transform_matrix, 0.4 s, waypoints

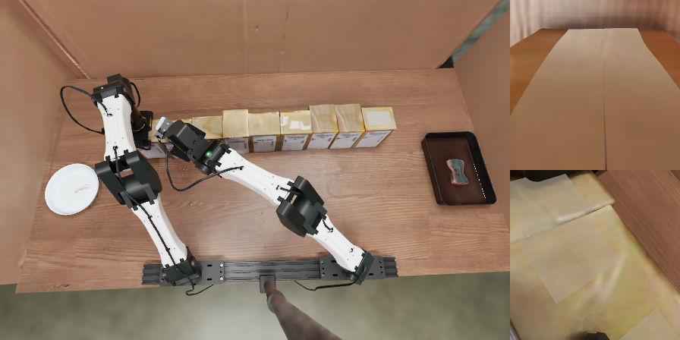R 414 280 156, 61 52 -59, 77 -56 31, 0. L 441 406 94, -1 2 -100, 100 5 -1, 79. Camera 34 43 908, 32 0 -95, -3 -100 -1
right matrix: 0.167 0.773 0.613 0.414 0.645 -0.555 0.525 0.280 0.746 0.308 -0.591 0.156; gripper: 0.000
left matrix: -0.050 0.999 -0.013 0.441 0.998 0.050 0.024 0.406 0.024 -0.012 -1.000 0.094; gripper: 0.079

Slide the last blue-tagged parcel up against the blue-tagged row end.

right matrix: 0.179 0.777 0.603 0.414 0.657 -0.550 0.515 0.279 0.732 0.305 -0.609 0.146
left matrix: -0.049 0.999 -0.008 0.441 0.999 0.049 0.017 0.404 0.018 -0.007 -1.000 0.094; gripper: 0.094
